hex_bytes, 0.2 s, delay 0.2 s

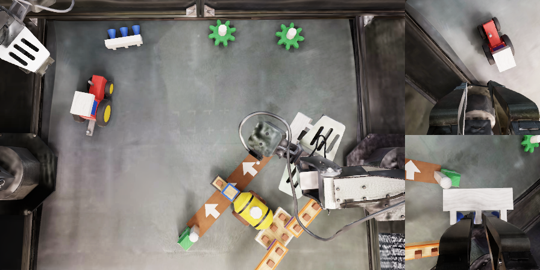R 197 658 67, 11 92 38, 45 -39 80, 8. L -330 623 221, 1 100 0, 82 -1 -57, 27. Camera 861, 0 99 12, 100 1 0

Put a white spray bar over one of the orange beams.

72174379683B8B98BDFFF80080080080080080093A
